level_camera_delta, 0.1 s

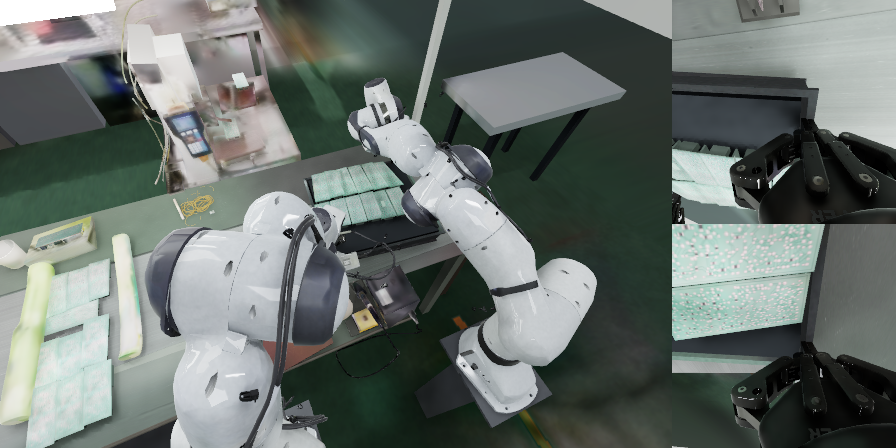R 232 866 959, 31 95 -1, -28 11 95, 3. L -30 867 536, 4 93 37, -95 15 -27, 3. Camera 956, 0 81 59, 100 0 0

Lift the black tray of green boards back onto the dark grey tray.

R499501501499501500515 L499499503501499500515
